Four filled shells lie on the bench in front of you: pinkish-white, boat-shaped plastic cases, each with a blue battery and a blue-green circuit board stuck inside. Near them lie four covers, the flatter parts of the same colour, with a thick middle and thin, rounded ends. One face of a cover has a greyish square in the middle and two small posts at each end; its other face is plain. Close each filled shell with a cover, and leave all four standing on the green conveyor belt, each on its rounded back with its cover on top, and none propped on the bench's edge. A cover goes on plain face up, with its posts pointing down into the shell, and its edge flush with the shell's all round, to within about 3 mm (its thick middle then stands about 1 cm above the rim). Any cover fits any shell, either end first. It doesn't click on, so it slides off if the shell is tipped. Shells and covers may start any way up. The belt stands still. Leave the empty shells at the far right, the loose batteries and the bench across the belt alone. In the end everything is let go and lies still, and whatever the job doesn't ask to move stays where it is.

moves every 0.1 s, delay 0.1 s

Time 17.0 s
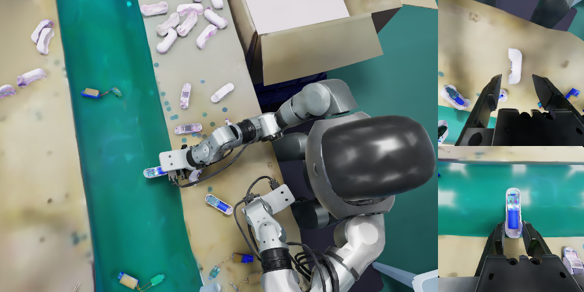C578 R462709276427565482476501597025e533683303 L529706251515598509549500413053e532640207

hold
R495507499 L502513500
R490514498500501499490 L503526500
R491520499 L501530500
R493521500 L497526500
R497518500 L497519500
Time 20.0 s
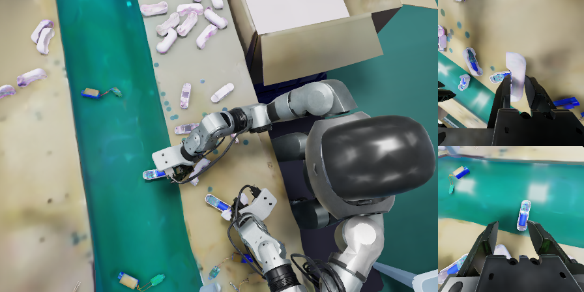C578 R465701272444572459454514588048e525676308 L512706251486594532567533434022e540642200

R518487489491481487500 L470486502512487511490
R518487489491481487500 L468485504512488512490
R518487489491481487500 L466483502512487513490
R517486489491481487500 L468485501512487512490
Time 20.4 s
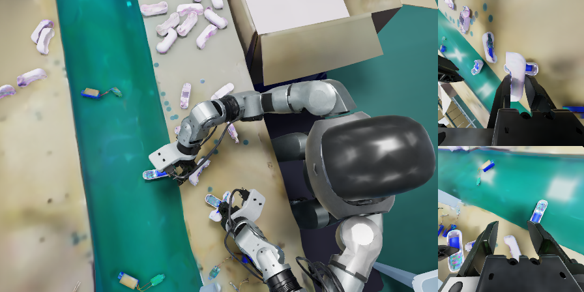C578 R470697269462574444440527575048e520670313 L504703251471587540571548448022e542644198

R516485489491481488500 L469485500512487512490
R516485490491482488500 L469484500512487512490
R510490494493489491500 L479487501509491509490
R508490495493490492500 L480488501508492508490
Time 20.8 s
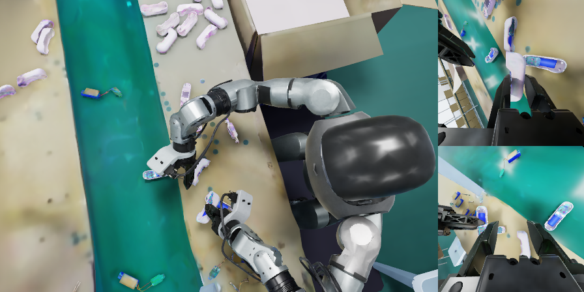C578 R476692265488572431428542556048e515661316 L494700251454576545570563466022e543646198

R507488495493490493500 L480488501508492508490
R505486496494490494500 L479488501508492508490
R502491499496495496500 L486490501506495505490
R500492500496497496500 L488491501505495505490
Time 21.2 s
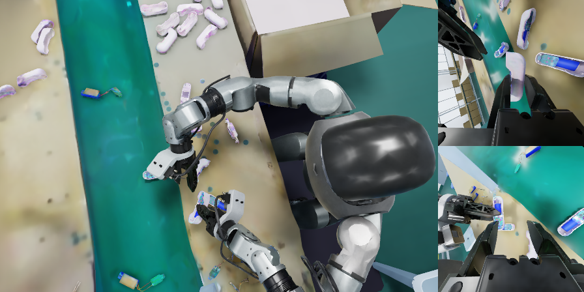C578 R480689262506567426426553541048e513656314 L488698251443568546567571479022e542648198

R500491500496497497500 L488491501505495505490
R499490500496496497500 L488491500505495505490
R500491499496496498500 L488490500504496504490
R499491499496497498500 L489491500504496504490
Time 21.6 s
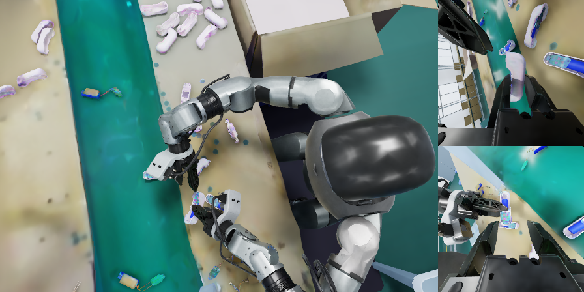C578 R482688262514565425426557535048e512653313 L485697251438563546565575485022e542649198

R501491497496497497500 L489491501504496504490
R500490497496497497500 L490491500504496504490
R499492499497499499500 L492492500503498503490
R497494500 L494493500502499502490
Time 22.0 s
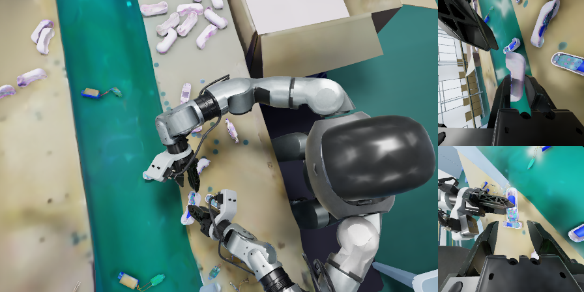C578 R483686261520562424426561530048e512652311 L483696251434560545563577490022e541650199

R497494500 L496493502
R496494500 L497493502
R496494500 L497493502
R496494501 L497494501
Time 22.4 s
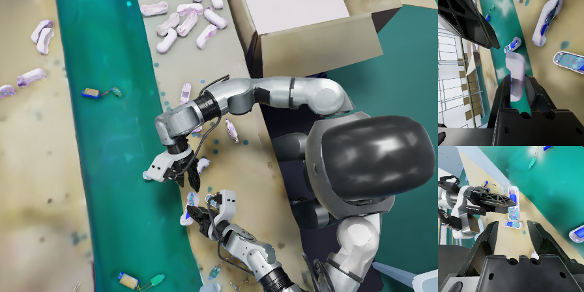C578 R483686261521562424426560529048e511652311 L482696251434560545563577490022e541650199

R496495500 L498495501
R497496500 L499497501
R498498500 L499498500
L499498500
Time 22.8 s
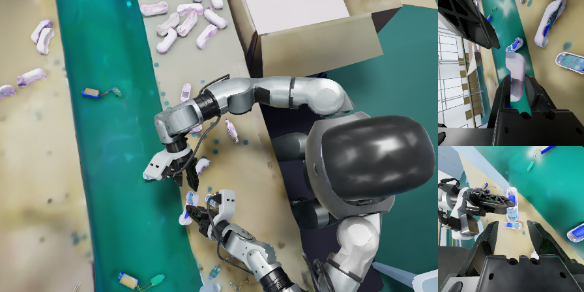C578 R482685261519561423426561530048e511651311 L482695251433559545562578491022e541650199

hold
hold
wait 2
R502507491
R504515483499499500500
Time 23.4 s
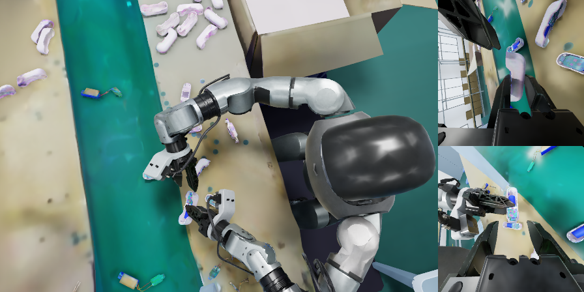C578 R482685261519561423426561530048e511652311 L481694251433558546562578491022e541650199

R505517481
R504516484
R503512488
R502510490
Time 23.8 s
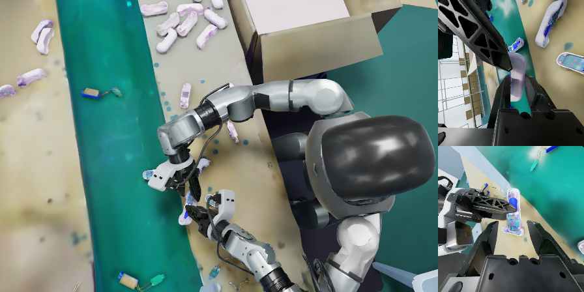C578 R484690255520560423426561528048e512654308 L481694251433558545562578491022e541649199

R502507495500500500488
R501505497500500500488
R501503499500500500460
R501502499500500500462
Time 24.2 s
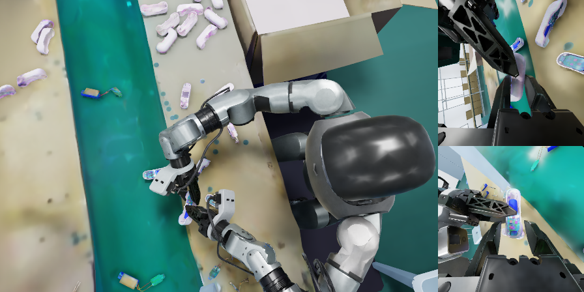C578 R484692253520560422426561528032e512655306 L481694251433558545562578491022e541649199

R502502499500500500475
R502502499500500500475
R501502499501499500475
L499500500501500501516
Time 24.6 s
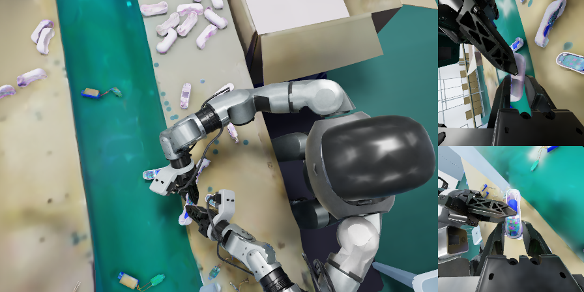C578 R484692253519560422426561528025e512656306 L481694251433559545562578491022e541649199

R501502500 L500500500501500501516
L501500501501500500513
L502503500
L501503499
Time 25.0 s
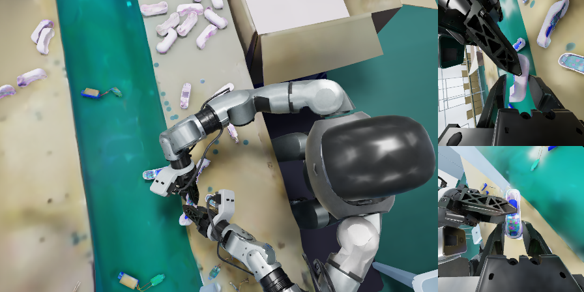C578 R484692253520560423426561528025e512655306 L481693251432557546561579492036e541649199

L501502500
hold
R494505504 L511494494501499499513
R488510508500501500490 L520487488502498498513
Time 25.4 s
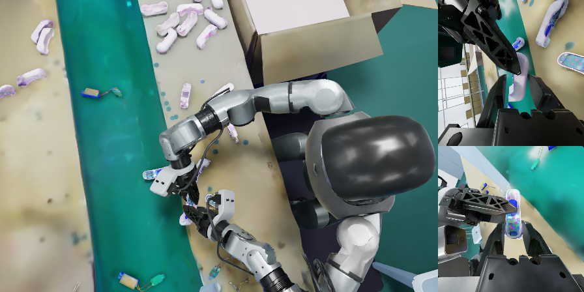C578 R484692253520560423426561528025e512656306 L481694250432558545562578492039e542649198

R482514510503508505490 L526491492508495495507
R481516511505513508490 L525498499513492492500
R485510506506516510490 L521505502516489491500
R487505502505517510490 L517506501516487491500
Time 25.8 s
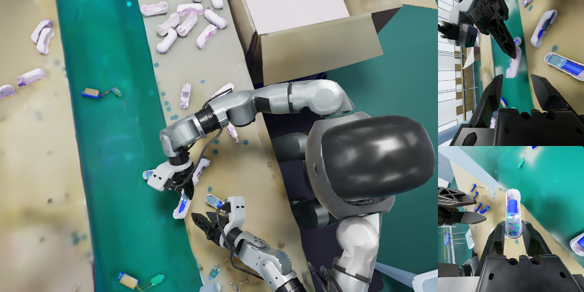C578 R479699256509565425426555539025e513658307 L489692247432558545567574506049e548647195

R488502501506518511490 L516508502517487491500
R488501502506518511490 L515508501516486490500
R489500501506518511490 L514509502516487490500
R489501501505518511490 L514508503517487490500
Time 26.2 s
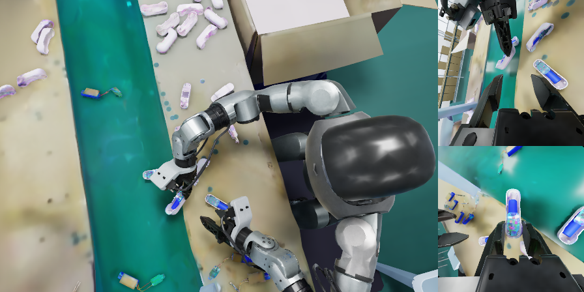C578 R476702257486572432431542559025e516665310 L494695247431557544572563531049e551649193

R489501502505518511490 L515509502517487490500
R488502504506518512490 L515508502517487490500
R488502505507518512490 L515508503516487491500
R487503507508519512490 L514509503516487491500
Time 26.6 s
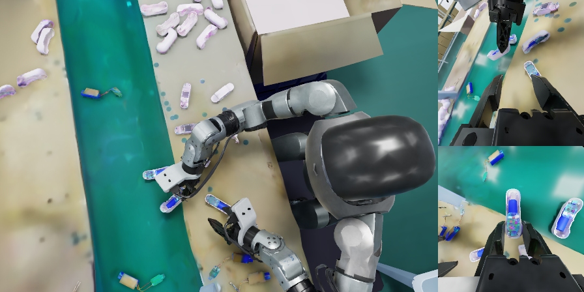C578 R473705257464573442440529574025e522673307 L499699247430557543571546554049e554651193

R487504507508519511490 L515509503517487490500
R488504507508519511490 L515509502517487490500
R491501505505512509490 L510505502511491493500
R492501505505511508490 L510504502510492494500
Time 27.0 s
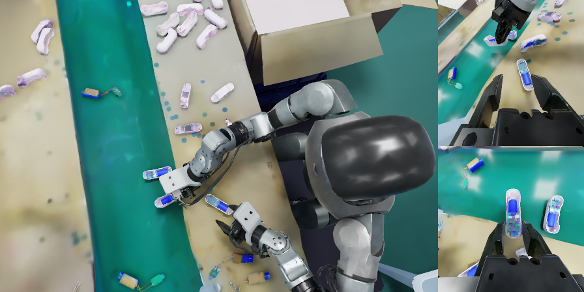C578 R471707258447573457453517587025e527678301 L503702247430557543565528570049e556653192

R493502504505511508490 L511506502510492494500
R494503503505511508490 L512507503511492493500
R496501502503507506490 L509505502507495495500
R496500501503505505490 L508505502506496495500
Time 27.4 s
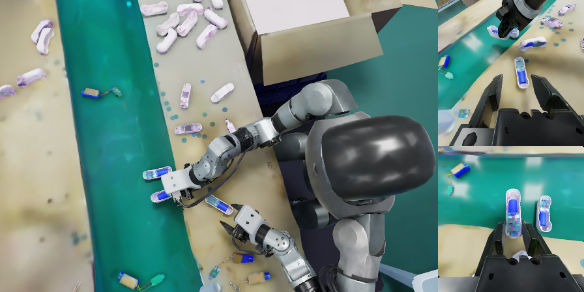C578 R468708261435570470465508593025e530680298 L506703247428556542558515580049e558655192

R497502500504506505490 L510506502507496495500
R498503499504507505490 L511507502508495494500
R498504500504507505490 L510507502508494494500
R498502501504506505490 L508506501506495495500
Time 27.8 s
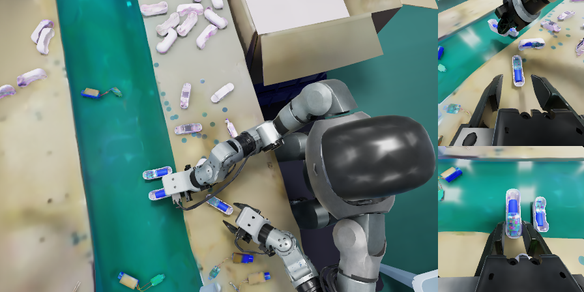C578 R466709261430568478473503596025e532681296 L508704248428556542554506584049e559656192

R499501500503503503490 L507505501504497496500
L505504500
R501500498 L505504500
R501499497 L505504500
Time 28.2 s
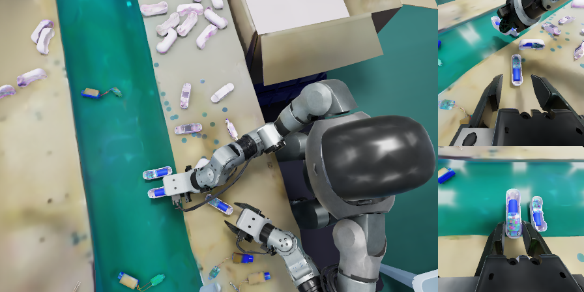C578 R466710262428567483477501597025e533681295 L508705248428555542551501586049e560656192

R501499497 L505504500
R500499498 L504503500
L503501501
hold
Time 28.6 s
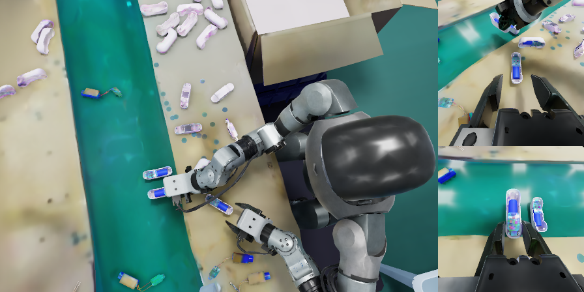C578 R466709261427566483477500597025e533681295 L509706248429556542551501586049e560656192

hold
hold
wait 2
R496506497
R491511495
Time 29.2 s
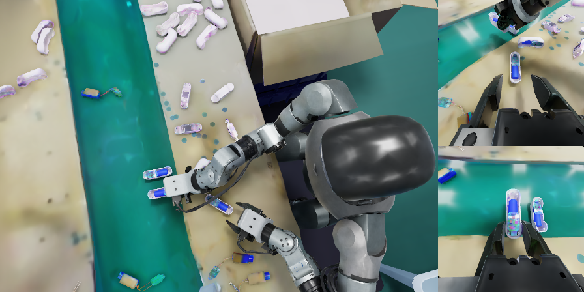C578 R466710261427566483477499597025e533681295 L509706248429556542551500586049e560657192

R490516495 L494511503
R492519496 L489523506499499500500
R496517498 L486527505
R497514500 L486525502498499501500
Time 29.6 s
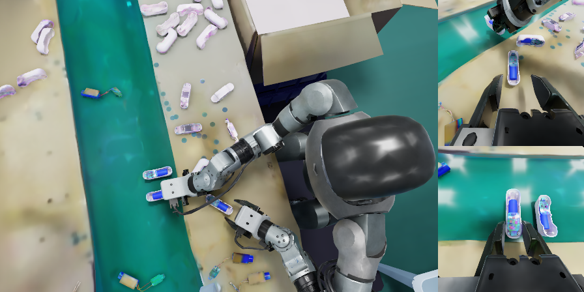C578 R463716260427567483477499597025e531680294 L508710251430557543551498586049e558661194

R498509499 L488518499
R499508499 L490513500
R499504499500500501516 L494507500499500502488
R499501499500500501516 L496503500499500502488
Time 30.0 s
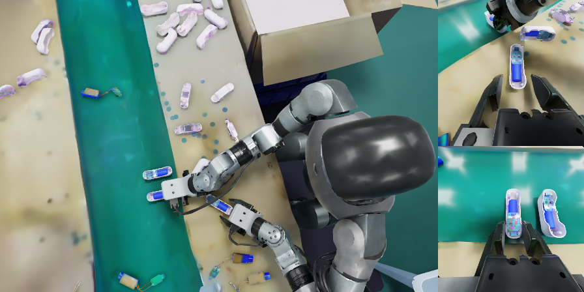C578 R463719260427566483477499597026e531680294 L505717251429558541550499587046e555666196

R500500499500500501513 L497501500499500502460
L497499500500500502462
L497499500500500501475
L498499500500500501475
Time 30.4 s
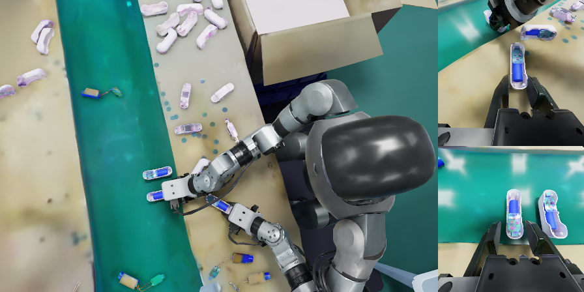C578 R463719260426565483477499597039e532680294 L505717251429557541550500587026e555667197

L498499500499500501475
R501495501 L498499500
R500488500 L498499500
R500482500 L498492500
R500480501 L499486500
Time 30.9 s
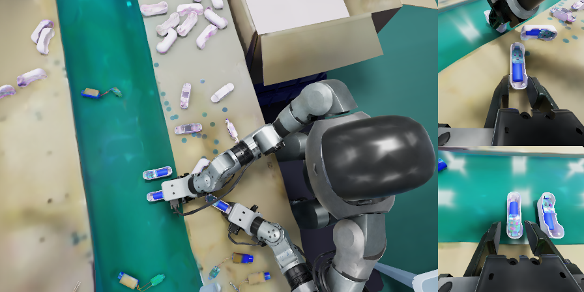C578 R463717259426565483477499597039e532680294 L504717251429557540550501587026e555666197

R503476502501498498500 L495479498501497500490
R507474504502496497500 L490477496502493500490
R512481508505491492514 L483482491502488500490
R515489513507487489514 L480488488502485500490
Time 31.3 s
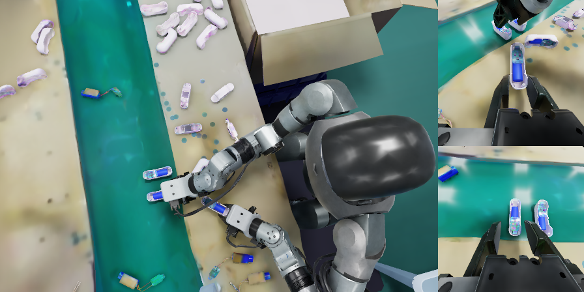C578 R465710259429568481473498596042e530679294 L502711249426557536545502589026e554663196

R517495514508484487507 L477493485502484500490
R520499513508482486500 L476495483502483500490
R520500512509482486500 L475496483501483500490
R520501512509482486500 L474496483501483500490
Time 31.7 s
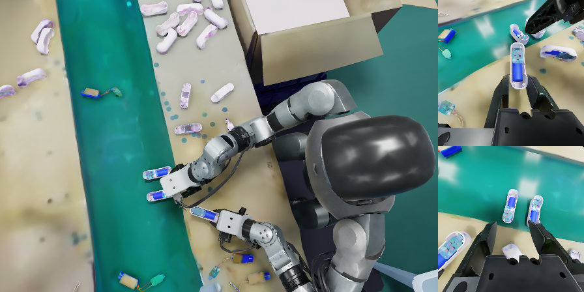C578 R470707265442579477455493589052e525676299 L495710244421557523529501596026e552664197

R520501512509482486500 L474496482501483501490e494509507
R520502513508483485500 L475497481501483501490e494510508
R523503511508483484500 L474497481501483501490
R524503510508483484500 L474497480501483500490
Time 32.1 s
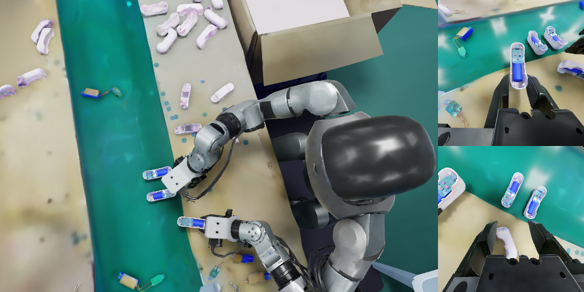C578 R475706270459588477436490576052e518669307 L487710239418557508510501600026e549667199

R516502508505489489500 L482496487501488500490
R514502508504491490500 L484496488501489501490
R511501508503492490500 L485497489501490501490
R508498510504492491500 L483496489501489501490
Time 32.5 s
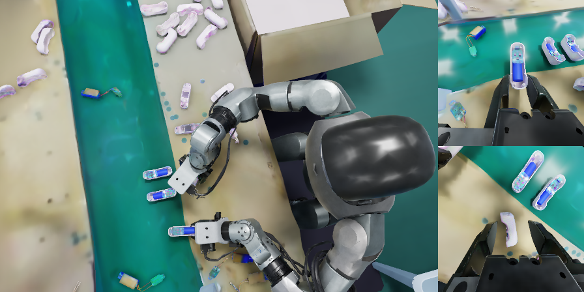C578 R481707273475595479423494564052e515661311 L481710235418558496495501600026e546669202

R505499507502495494500e494480507 L488495491501492501490
R503499506502497496500e495481506 L489495493501493501490
R505498505501497495500 L490495493501494502490
R504498504501497495500 L489494494502494502490
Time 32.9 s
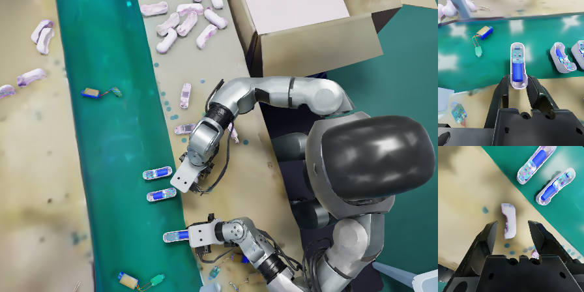C578 R484708275483597483417496556052e512655313 L478711232419558488487501599026e544670204

R503497505501498496500 L490494494502494502490
R501496504501498497500 L490494495502494501490
R499495505501499497500 L490495495501495501490
R498495505501499498500e498484502 L491495495501495501490
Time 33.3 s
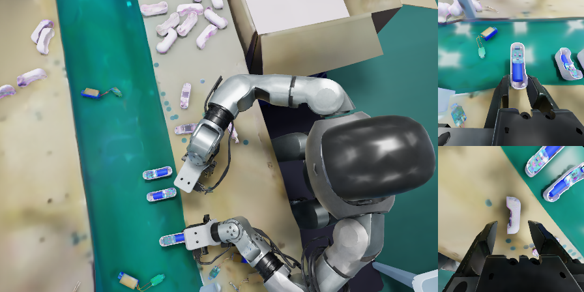C578 R487708277491598485414499550052e512652313 L475711230420558484481501598026e543670205

R496495504e498487502 L493495497501497501490
R497496502 L495494499
R497497500497503499500 L496494499
R495495499497503500500 L496495500
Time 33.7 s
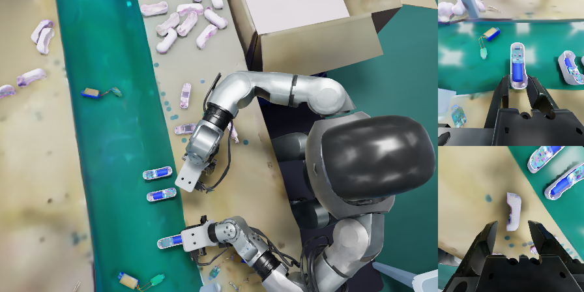C578 R487708278492599487412499548052e511649313 L474711229420558482478501598026e542670206

R495494499497503501500 L496495500
R494494500498503501500 L496495500
R496495498498502501500 L497496501
R497497499 L499497500
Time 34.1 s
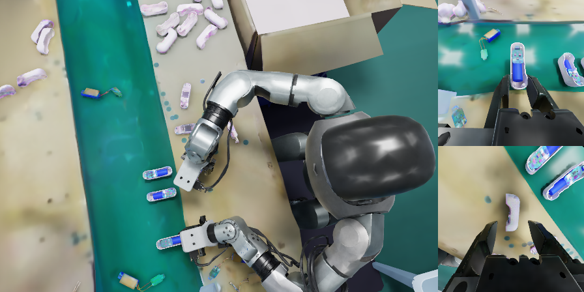C578 R486707278492599486413500549052e511648313 L474710229420557481478500597026e542670206

R498498499 L499498500
hold
hold
hold
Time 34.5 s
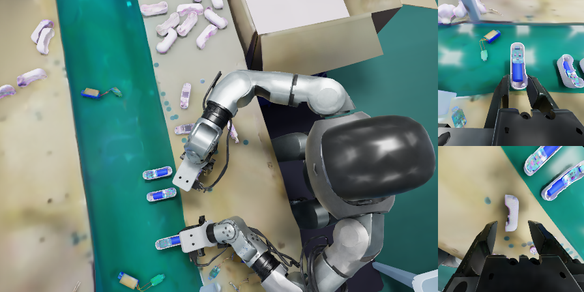C578 R486707278492599485413500550052e511649313 L473709229420557481477500597026e542670206

hold
R498512499 L496508500
R497525498499501500500 L491516499
R496530499 L491521497
R497527500 L494522495
R498520501 L498519496
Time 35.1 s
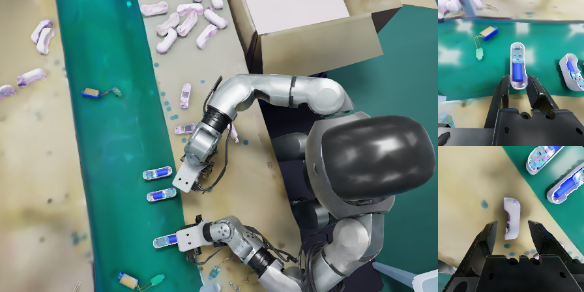C578 R485714277492598484414501551052e512652312 L471714229420558482477498597026e541672209

R499516501 L500517496
R500511502502499500489 L501513497
R501507501502499500489 L501512498
R501505502501500500460 L502508499498501500516
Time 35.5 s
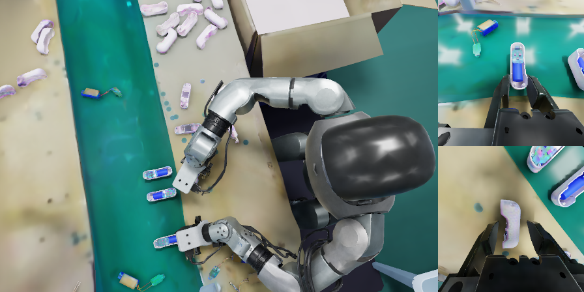C578 R484718276491598484414501551046e512654310 L470718229420557482477499597026e541674211

R501503501501500500460 L502505499498501500516
R501503501501500500471 L502504500499501500513
R501503502501499500479 L502504500
R502502501501499500479 L503504499
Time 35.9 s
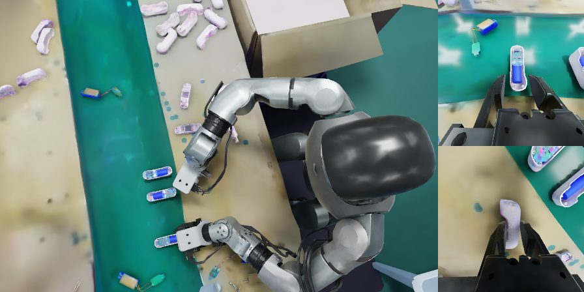C578 R484719276492598484414501551021e512654310 L470719229420557482477499597040e541675211

R501502501501499500479 L502503500
R501502501 L501502500
R501502501
R501502501
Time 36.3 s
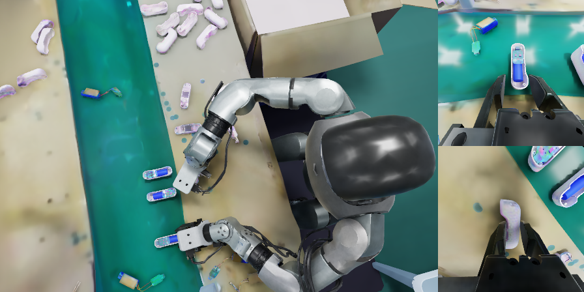C578 R484719276491598484414501551021e512654310 L470720228420557482478500597040e541675211

R501494501 L501495500
R502486501 L501489500
R500475499495502498490 L500482502
R496468495489505497490 L499478503
R494470493485506496490 L502474506503500501500
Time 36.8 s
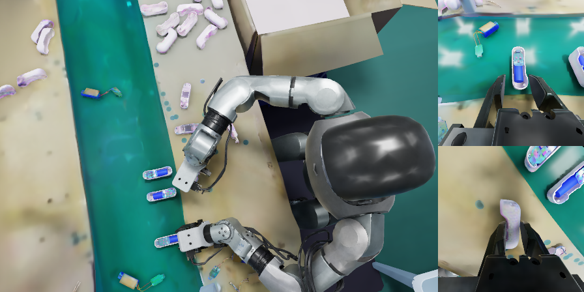C578 R484714277491598483415501552021e512652312 L471717228420557481478501598040e541673209

R494475490483506495490 L505472509504500502500
R493479489482506496490 L509473522509500505509
R491480490483507497490 L511475532514500508509
R493485492487505497490 L509481528514500508505
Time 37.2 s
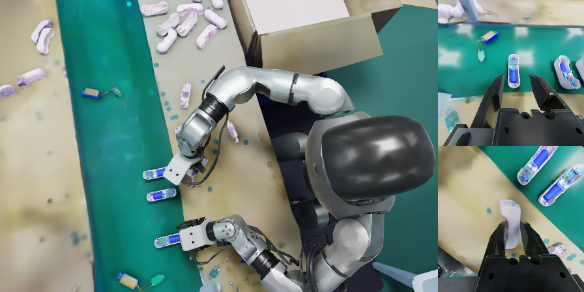C578 R482707276494594467419515557021e512649316 L473709232418555484478495597046e542672207

R494486493487505497490 L509481529514500509500e509515506
R493485493485506497490 L510480532515500511500e509518509
R494486493487505497490 L507482526512500510500
R493486493487505497490 L506480524512499511500
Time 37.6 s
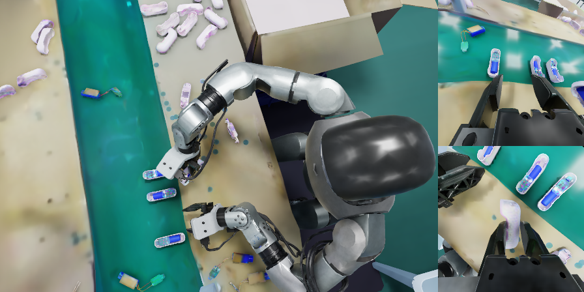C578 R480703274495589455424526559021e512649318 L477705243413550493479476595049e545677209

R492484493486506497490 L510482530514500511500
R493485494487505498490 L509486526512500509500
R493485495487506497490 L510486526512500509500
R492484494485506497490 L512485531514501510500
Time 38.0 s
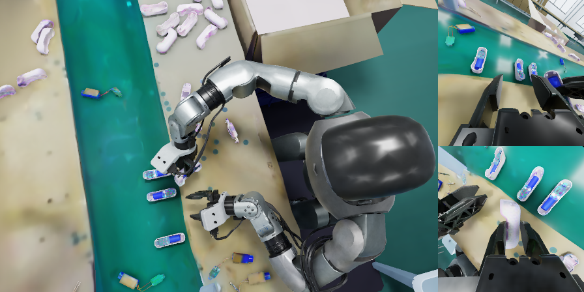C578 R478700273495583444429536560021e513649320 L480700252408540499482461590049e547681213

R493486494487505497490 L511487526511501508500
R493485495487505498490 L510487524510501508500
R493485495488505498490 L511488525511500508500
R494485494487505498490 L511489527512501508500
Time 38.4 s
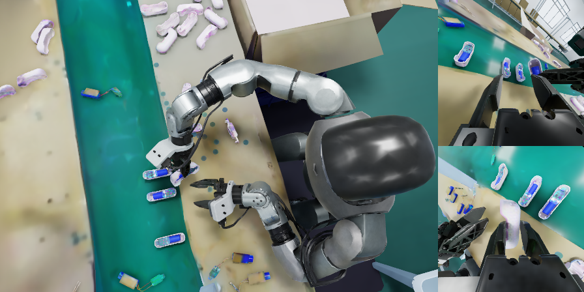C578 R476697272494575434434546559021e513650321 L483696261405531504486447584049e549685218

R494488496491503499490 L507493515507500505500
R496489496492502499490 L506494513505501504500
R495489496492503499490 L507495514505501504500
R496488495492502499490 L507495515506501504500e509508514
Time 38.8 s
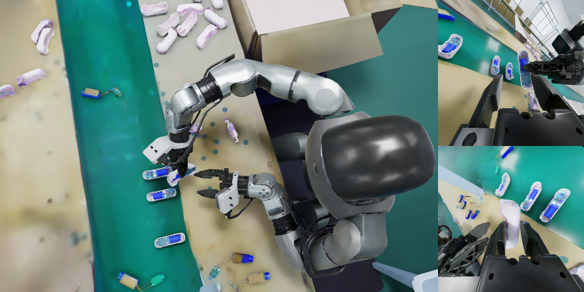C578 R474695271493570429437553557021e514650321 L485693267403524506490439578049e550688224

R497489495493502499490 L506496512505501503500e508507512
R498491496494502499490 L504496509504500503500
R498491495494501499490 L503495508503500503500
R498492496494501499490 L504496508503500502500
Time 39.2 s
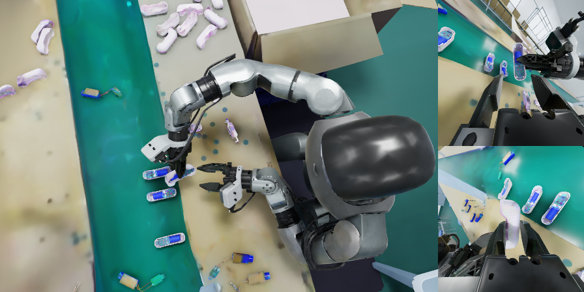C578 R473693270492566425439556556021e514650321 L487692271402520508493434575049e553690227

R498492497494501500490 L504497509503501502500
R498491496495501500490 L505498510503501502500
R498492496495501500490 L505499508503501501500
R498492497496501500490 L504499505
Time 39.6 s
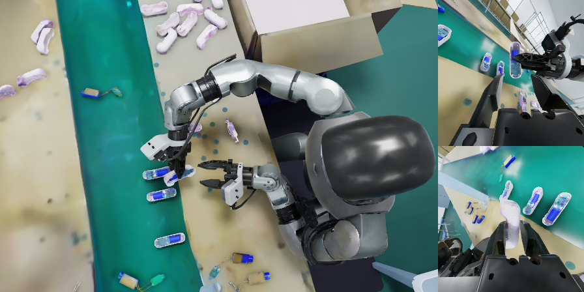C578 R473693270492564423441559555021e514651321 L487691273402517507494432573049e553691229

R499492497497500500490 L503500504
R500493497 L503500504
R500494497 L503500504
R500494497 L503500504
R500495497 L502500504
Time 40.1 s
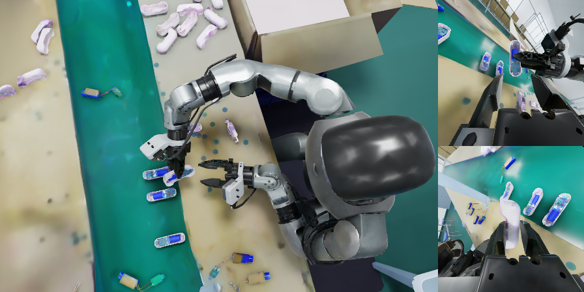C578 R473692270491563423441559555021e514651321 L488691273402517508494431572049e554691230

R499496498 L502499503
R499497499 L501499502
hold
hold
